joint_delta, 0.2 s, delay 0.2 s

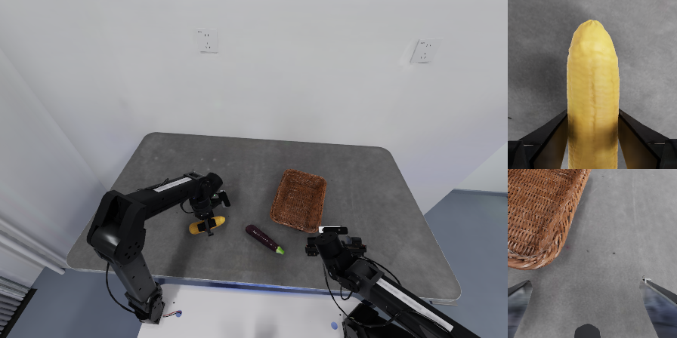R joints 40 50 26 -26 41 19, 241 -244 119, 79 -19 -59, -3 -96 27, 88. L joints -21 98 66 -59 -1 42, 274 197 61, -1 1 -100, -89 -45 1, 38. Camera -111 9 799, 68 4 -73, 9 -100 3

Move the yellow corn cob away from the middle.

R557788793273368459500 L601554496567503709462
